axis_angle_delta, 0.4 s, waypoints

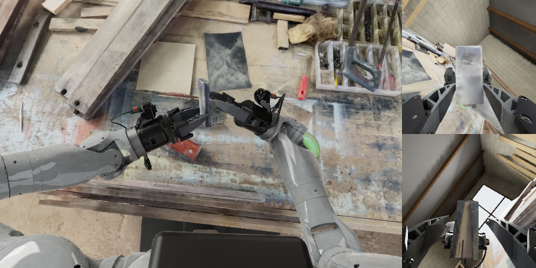R 371 3 219, 20 84 50, 62 29 -73, 79. L 340 27 207, 45 -89 2, -61 -29 74, 51. Camera 101 22 824, 29 1 -96, 4 -100 0

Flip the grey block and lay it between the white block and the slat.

right position: 0.2 1.3 1.2; rotation: 1.00 0.01 -0.03 0.4; gripper: 7.0
left position: 0.0 0.1 0.0; rotation: -0.28 -0.91 0.32 0.1; gripper: 3.6
